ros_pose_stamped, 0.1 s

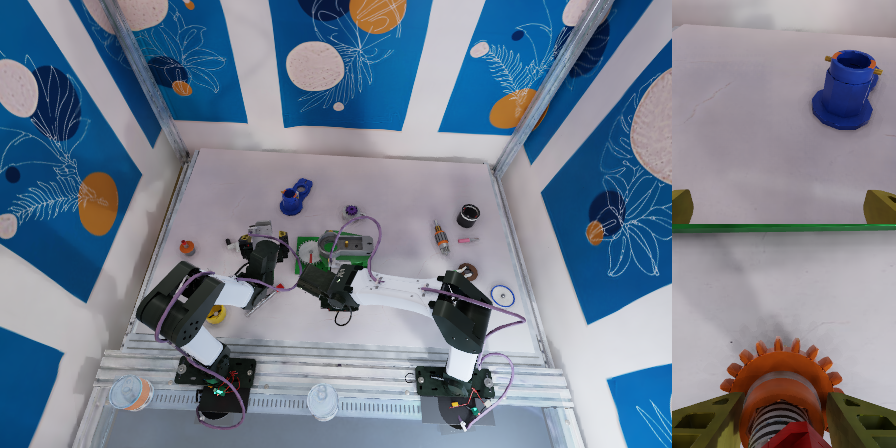R 192 2 65, 32 1 -95, 1 -100 0, 38. L 367 226 92, 93 15 -34, 16 -99 -1, 81. Camera -165 18 991, 55 0 -84, 4 -100 3
right_pose: {position: {x: 0.1919, y: 0.0017, z: 0.0652}, orientation: {x: -0.986, y: -0.007, z: -0.164, w: 0.003}}
right_gripper: {position: 0.0376}
left_pose: {position: {x: 0.3666, y: 0.2264, z: 0.0919}, orientation: {x: -0.816, y: -0.063, z: -0.572, w: 0.049}}
left_gripper: {position: 0.0808}

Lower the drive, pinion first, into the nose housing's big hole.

right_pose: {position: {x: 0.1916, y: 0.0005, z: 0.0685}, orientation: {x: -0.986, y: -0.008, z: -0.168, w: 0.000}}
right_gripper: {position: 0.0206}
left_pose: {position: {x: 0.3667, y: 0.2263, z: 0.0921}, orientation: {x: -0.816, y: -0.063, z: -0.573, w: 0.049}}
left_gripper: {position: 0.0815}
